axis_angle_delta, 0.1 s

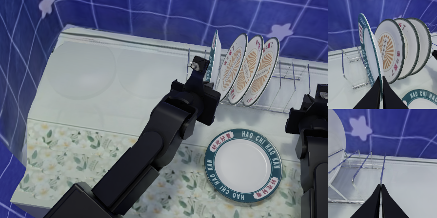R 569 -249 86, 93 -2 -37, 0 -100 6, 2. L 533 -18 144, 80 -40 -45, -38 -92 13, 3. Camera 110 19 811, 47 7 -88, 15 -99 0

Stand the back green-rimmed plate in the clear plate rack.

right position: -0.1 0.0 -0.2; rotation: 0.26 0.96 -0.05 0.5; gripper: 0.0
left position: 1.4 0.5 -0.8; rotation: 0.30 0.52 0.80 0.8; gripper: 0.0
